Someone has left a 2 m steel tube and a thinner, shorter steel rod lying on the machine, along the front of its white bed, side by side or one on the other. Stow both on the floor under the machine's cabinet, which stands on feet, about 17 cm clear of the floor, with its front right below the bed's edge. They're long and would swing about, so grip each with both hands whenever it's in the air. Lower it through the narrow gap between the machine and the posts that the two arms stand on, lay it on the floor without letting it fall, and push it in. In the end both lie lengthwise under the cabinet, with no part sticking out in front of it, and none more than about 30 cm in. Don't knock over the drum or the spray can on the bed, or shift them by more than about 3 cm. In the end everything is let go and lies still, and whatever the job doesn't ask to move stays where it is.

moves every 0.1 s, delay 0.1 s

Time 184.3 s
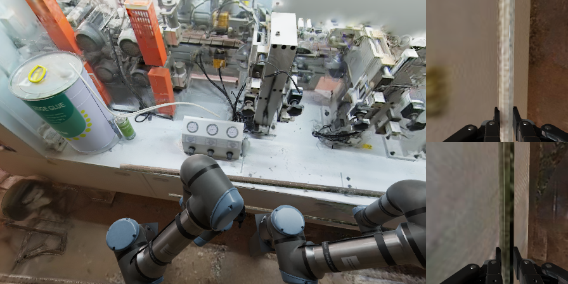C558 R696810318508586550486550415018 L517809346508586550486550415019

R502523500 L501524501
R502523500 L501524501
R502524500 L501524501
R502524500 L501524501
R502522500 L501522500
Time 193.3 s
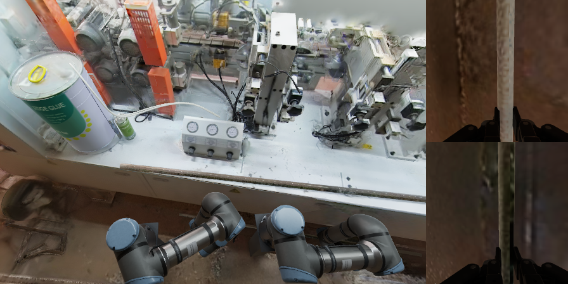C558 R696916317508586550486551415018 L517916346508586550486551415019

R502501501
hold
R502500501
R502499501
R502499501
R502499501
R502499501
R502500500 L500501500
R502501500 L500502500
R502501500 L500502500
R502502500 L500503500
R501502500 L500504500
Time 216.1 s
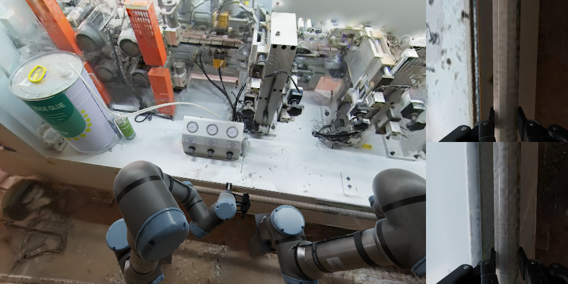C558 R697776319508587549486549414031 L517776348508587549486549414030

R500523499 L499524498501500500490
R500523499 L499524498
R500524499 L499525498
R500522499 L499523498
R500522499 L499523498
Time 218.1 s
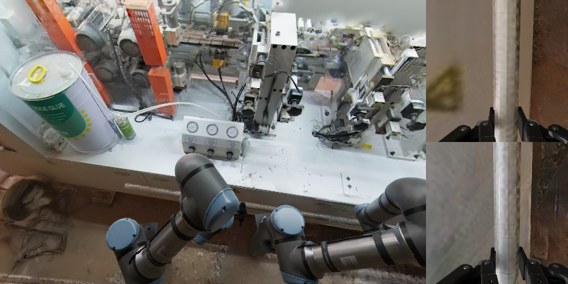C558 R697805319508586550486550415031 L517805347508586550486550415030

R501521500 L501523499
R501522499 L500523499
R501523499 L500523499
R501523499501500500490 L500524499
R501523500 L500524499
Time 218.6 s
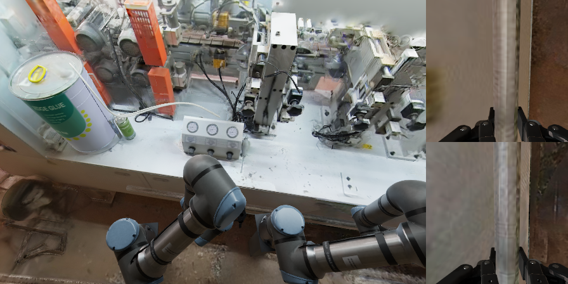C558 R697812318508586550486550415031 L517812347507586550486551415030

R501523500 L500524499
R501523500 L500524499
R501522500 L500522499
R501522500 L500523499
R501522500 L500523499
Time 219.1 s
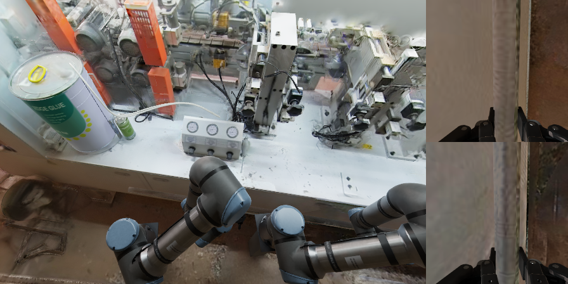C558 R697820318507586550486551415031 L517819347507586550486551415030

R501522500 L500524499
R501523500 L500524499
R501523500 L500524499
R501523500 L500524499
R501523500 L500524499
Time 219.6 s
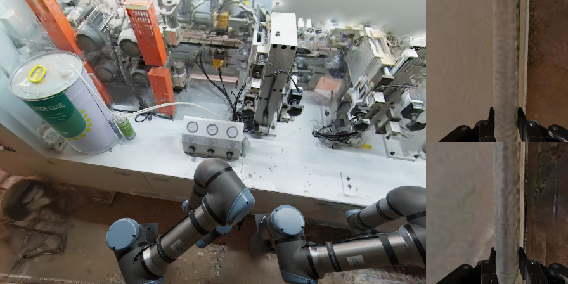C558 R697827318507586550486551415031 L517827347507586550486551415030

R501521500 L500523499
R501521500 L500523499
R501522500 L500523499
R501522500 L500523499
R501523500 L500524499
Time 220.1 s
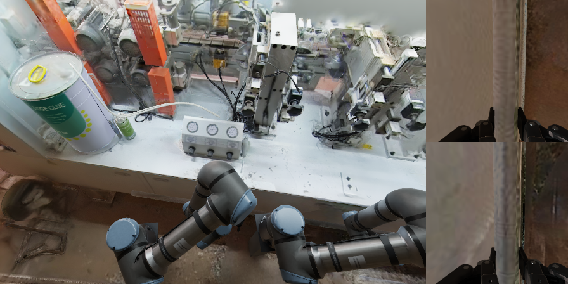C558 R697834318507586550486551415031 L517834347507586551486551415030

R501523500 L500524499
R501523500 L500524500
R501524500 L500525500
R501522500 L500523500
R501522500 L500523500
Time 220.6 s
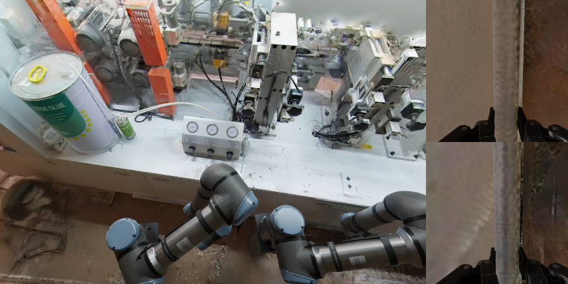C558 R697841318507586550486551415031 L517841347507586551486551415030

R501522500 L500523499
R501522500 L500523499
R501523500 L500524499
R501523500 L500524500
R501523500 L500524500
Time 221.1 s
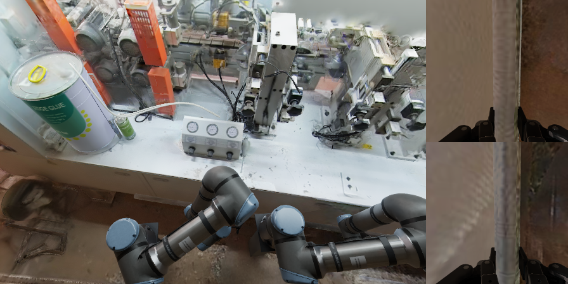C558 R696849318507586550486551415031 L517848347507586551486551415030

R501523500 L500524500
R501522500 L500523500
R501522500 L500523499
R501522500 L500523499
R501522500 L500523499
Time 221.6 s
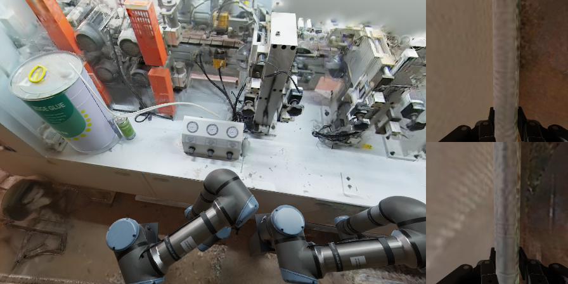C558 R696856318507586550486551415031 L517856347507586551486551415030

R501523500 L500524499
R501523500 L500524500
R501523500 L500525500
R502523500 L500525500
R501522500 L500523500
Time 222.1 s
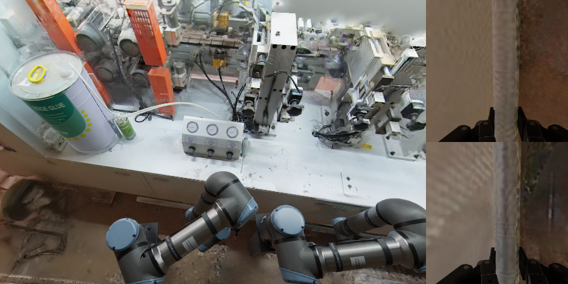C558 R696863318507586550486551415031 L517863347507586551486551415030

R501522500 L500523499
R501522500 L500523499
R501522500 L500523499
R501523500 L500524499
R501523500 L500524499
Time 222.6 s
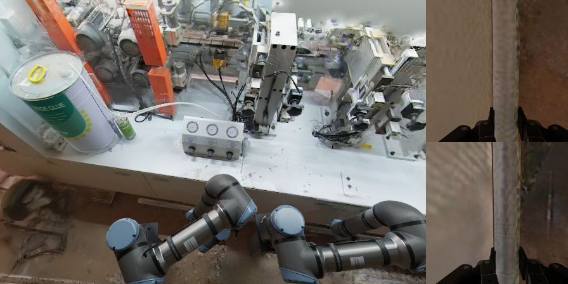C558 R696870318507586550486551415031 L517870347507586551486551415030

R501523500 L500524499
R501523500 L500524500
R502522500 L500523500
R502522500 L500523500
R502522500 L500523500
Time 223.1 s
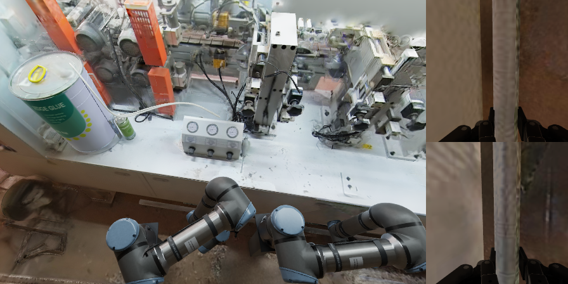C558 R696877318507586550486551415031 L517877347508586551486551415030

R501523500 L500524499
R501523500 L500524499
R501523500 L500525499
R501523500 L500525499
R501523500 L500525499
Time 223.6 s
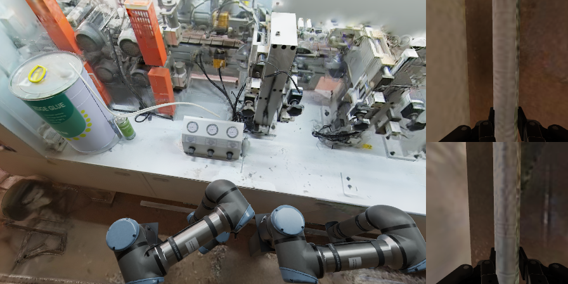C558 R696885318507586550486551415031 L517884347508586551486551415030

R501522500 L500523499
R501522500 L500523499
R501522500 L500523499
R501523500 L500523499
R501523500 L500524499
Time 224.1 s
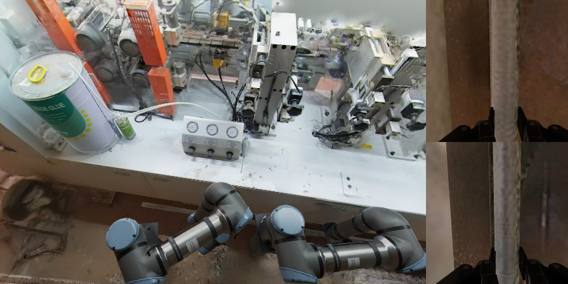C558 R697892318508586550486551415031 L517892347508586551486551415030

R501524500 L500524499
R501524500 L500525499
R501524500 L500525499
R501522500 L500523499
R501521500 L499522499
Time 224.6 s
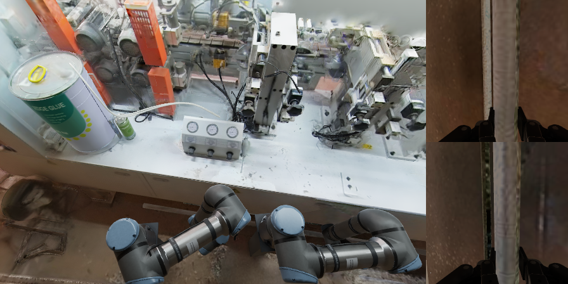C558 R697899318508586550486551415031 L517899347508586551486551415030

R501520500 L499521499
R501519500 L499520499
R501518500 L500519500
R501517500 L500518500
R501515500 L500516500
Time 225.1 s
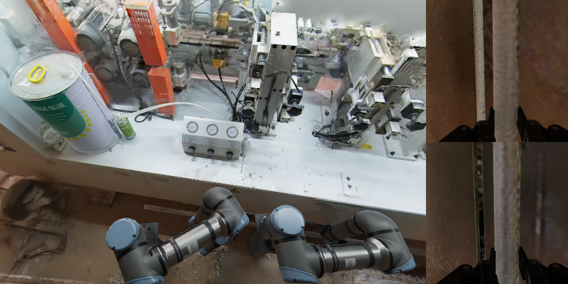C558 R696905318508586550486551415031 L517905347508586551486551415030

R501514500 L500515500
R501512500 L500513499
R501511500 L500512499
R501510500 L499511499
R501509500 L499510499
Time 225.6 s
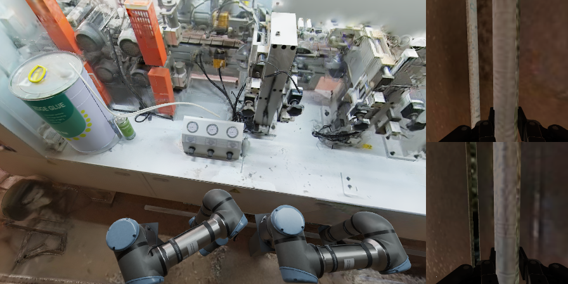C558 R697909318508586550486551415031 L517909347508586551486551415030

R501508500 L499509499
R501507500 L500508499
R501506500 L500507500
R501505500 L500506500
R501504500 L500506500
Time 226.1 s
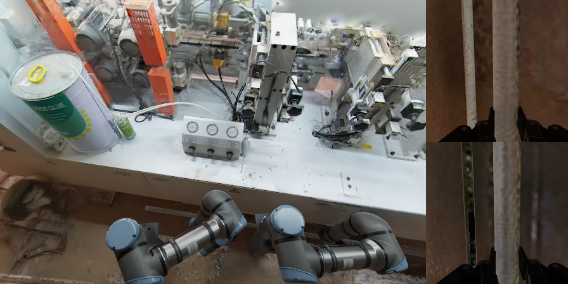C558 R697912318508586550486551415031 L517912347508586551486551415030

R501504500 L500505499
R501503500 L499505499
R501502500 L499504499
R501502500 L499503499
R501502500 L499503499
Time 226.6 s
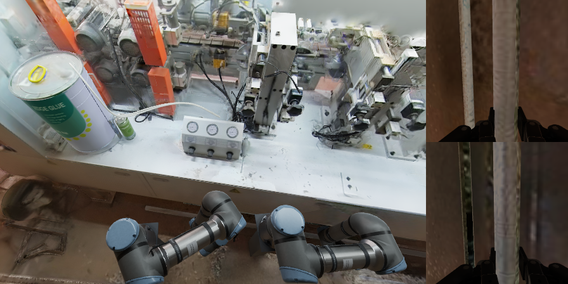C558 R696913318508586550486551415031 L517913347508586551486551415030

R501503500 L500504499
R501503500 L500504500
R501503500 L500504500
R501503500 L500504500
R501503500 L500504499
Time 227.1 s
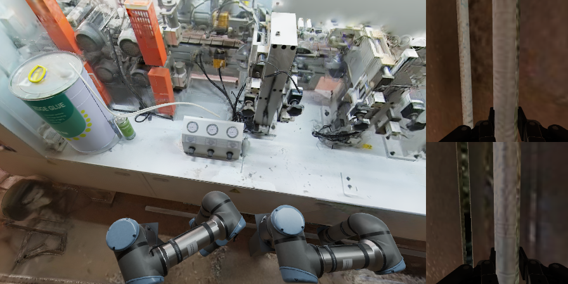C558 R697914318508586550486551415031 L517914347508586551486551415030

R501503500 L499504499
R501502500 L499503499
L499502499
hold
hold
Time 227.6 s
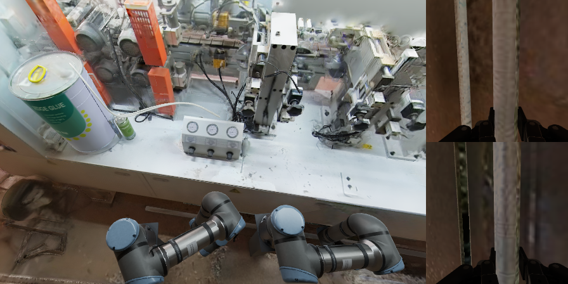C558 R696915318508586550486551415031 L517915347508586551486551415030

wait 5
R501499499 L500502500
R501500499 L500503500
R501501500 L500503499
R501502500 L499503499
R501502500 L499503499
R501502500 L499503499
L499503499
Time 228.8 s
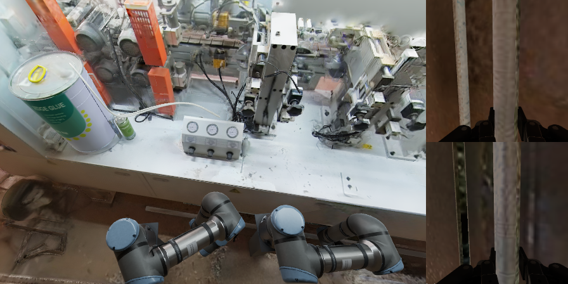C558 R696916318508586550486551415031 L517916347508586551486551415030

R501501500 L500503499
R501501500 L500503499
R501501500 L500503499
R501501500 L499503499
R501501500 L499502499
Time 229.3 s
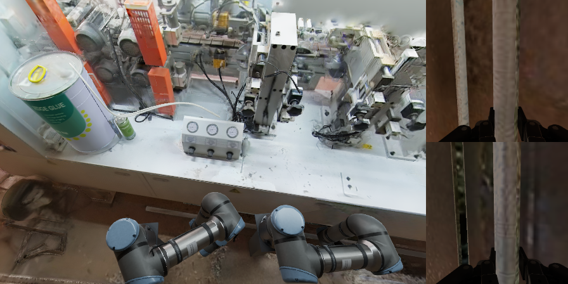C558 R697917318508586550486551415031 L517917347508586551486551415030

R501501500 L499502499
R501501500 L499502499
R501501500 L500502500
R501501500 L500503500
R501501500 L500503500
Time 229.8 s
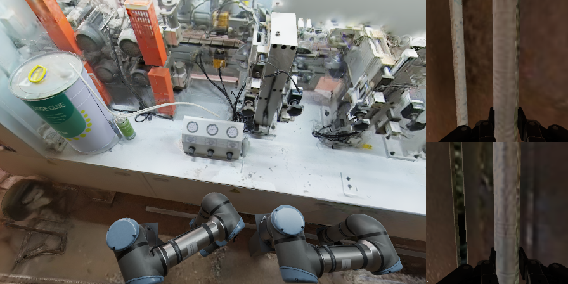C558 R696918318508586550486551415031 L517917347508586551486551415030

R501501500 L500503499
R501501500 L499503499
R501502500 L499502499
L499502499
R500500500 L500500500
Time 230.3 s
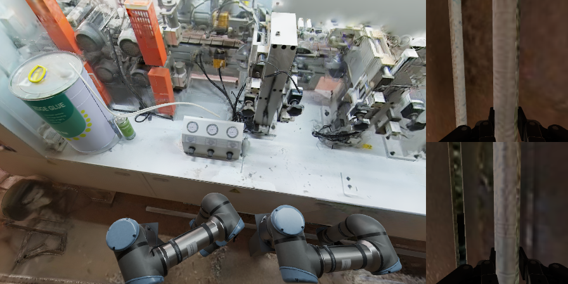C558 R697918318508586550486551415031 L517918347508586551486551415030

R500500500
R499499500 L500499499
L500498499
R499498499 L500497499
R499498499 L500497499
L501498499
L501498499
L502498500
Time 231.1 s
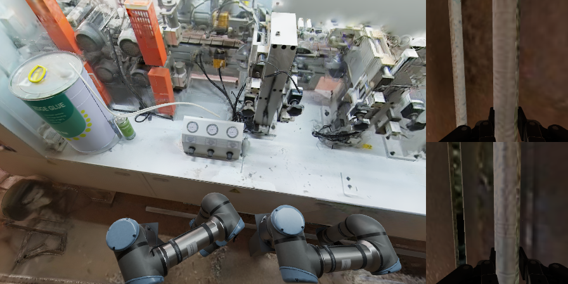C558 R696918318508586550486551415031 L517918347507586551486551415030

L502498500
L502498500
R501497501500500500514 L502496500500500499514
R501495502500499500507 L502493501500500499508
R501494504501499499512 L503492503501500499513
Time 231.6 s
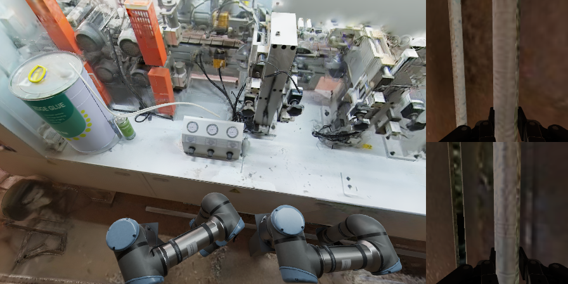C558 R696918318508586550486551415031 L517917347507586550486551415030

R501493506502500499512 L503492506502500499513
R502495511504500499511 L503493510504500499512
R502497514505500499500 L502495513506500499500
R502498516506500499500 L503496516507500498500
R501500517507500499500 L502498517508500498500
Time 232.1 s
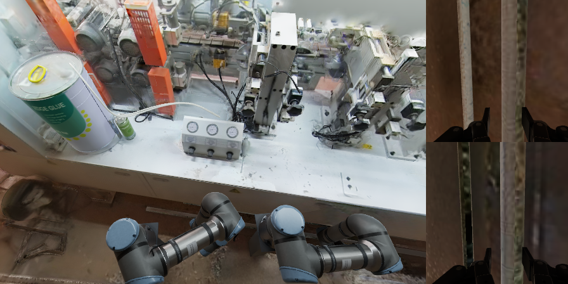C558 R697915321509584553487554417042 L518915349508584554487554417043

R500501518508500499500 L502499517508500499500
R500501519508500499500 L502499518508500499500
R500501519508500499500 L502499518508500499500
R500501519508500499500 L502499518508500499500
R500501519508500499500 L502499518508500499500
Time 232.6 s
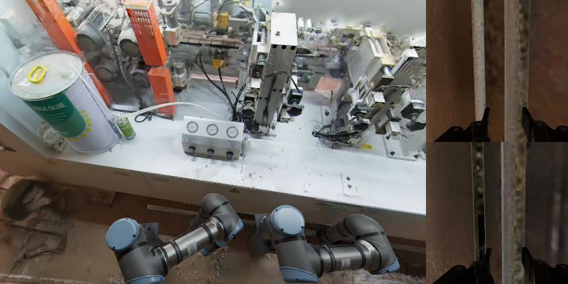C558 R698915326510579560488561422042 L519915354510579560487561422043

R500501519508500499500 L502499518507499499500
R500502519507500500500 L502499518507499499500
R500502519507499500500 L502499518507499499500
R500502519507499500500 L502499518508500499500
R500502519508500499500 L501500518508500499500
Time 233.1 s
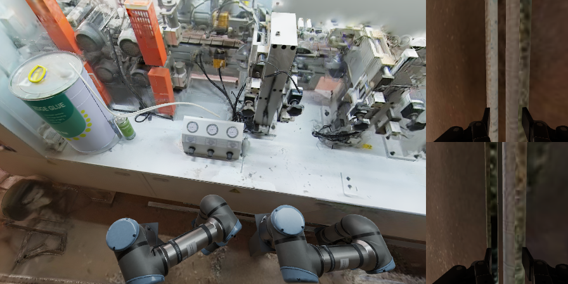C558 R699914331511574566489567427042 L520914360510574566488567427043

R500502519508500499500 L501500518508500499500
R500502519508500499500 L501500518508500498500
R500502519508500499500 L502499518508500498500
R500502519508500499500 L502499518508500498500
R500502519508500499500 L502499518508500499500
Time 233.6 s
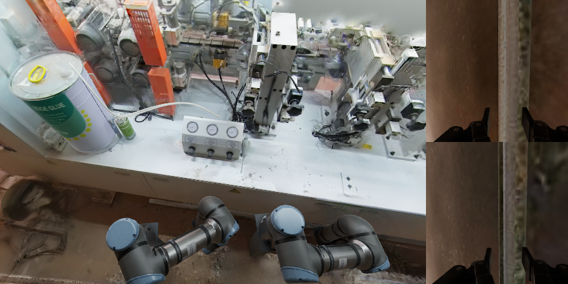C558 R700914337512568572490573433042 L521914365512568572490573433043

R499502519507500499500 L502499518508500499500
R499502519507500499500 L502500518508500499500
R499502519507500500500 L501500518508500499500
R498501509505500500500 L500498508505500499500
R497499499503499500500 L498496498
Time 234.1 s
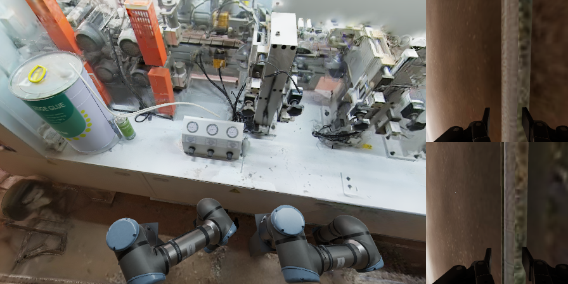C558 R701914342513562577491579439042 L521914371513562578490579439043

R495497489 L497495488
R494496482500500501500 L497494482499500500500
R495495480 L497493480
R496493480498500501500 L498491480
R496492479 L498490479498500500500
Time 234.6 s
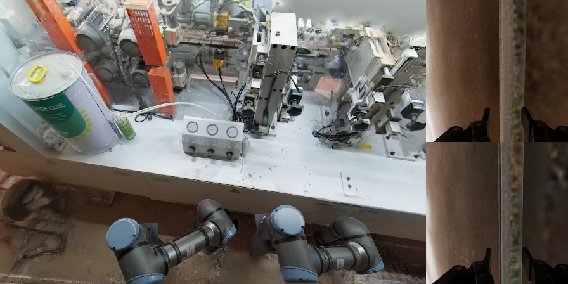C558 R700912339512561578490579440042 L520912367513561578490579439043

R496491479497500500500 L498489479
R497491478497500500500 L498488478497500500500
R497490478496500500500 L498487478497500501500
R496490478496500501500 L497487478497500501500
R496490478497500501500 L497487478497500501500
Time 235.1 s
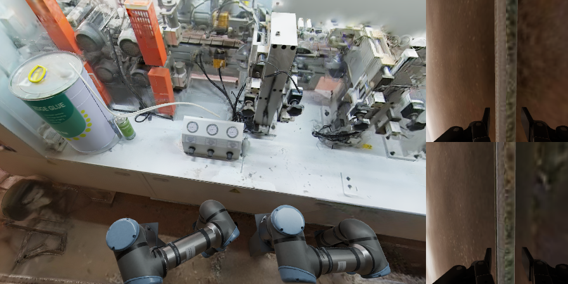C558 R699909332512563576490577437042 L519909360512563576490577437043

R496490479497500501500 L497488479
R495478470494500501518 L496476470494500501517
R494466460491500501518 L495464460491500501517
R493460459489500502540 L495457460489500501540
R493457462489500502540 L495455462489500501540
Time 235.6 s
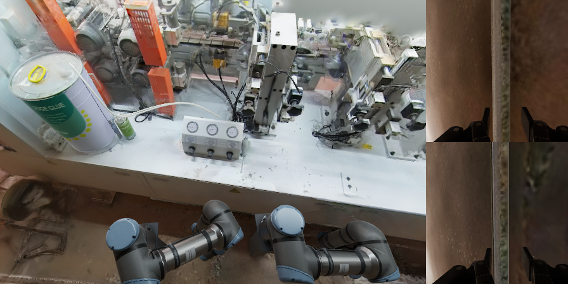C558 R698902324511568573490573433051 L518902352512568573489574433054

R494468473491500502536 L496465472492500501534
R496479482494500501527 L497476482494500501527
R497489490497500501518 L499487490497500500516
R498495495498500500505 L499493495
R499499497 L500497497
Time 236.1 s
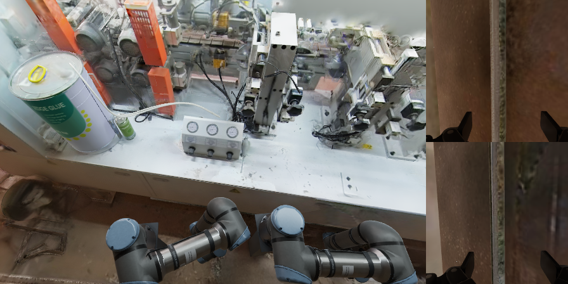C558 R696894317510573568489569428087 L517894345511573568489569428087

L500498498
hold
hold
hold
hold
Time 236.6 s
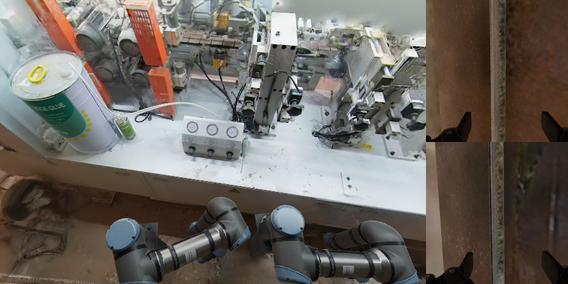C558 R696894317511573567489568428087 L517893345511573568489569428087

hold
hold
hold
hold
hold
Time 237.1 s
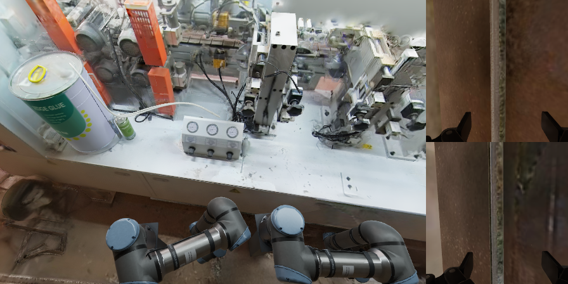C558 R697894317511573567489568427087 L517893345511573568489568428087

hold
hold
hold
hold
hold
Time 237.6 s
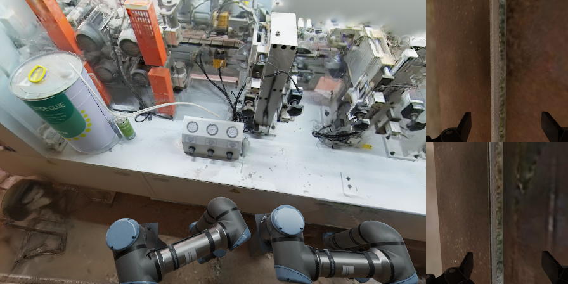C558 R696894317511573567489568427087 L517893345511573568489568428087

done
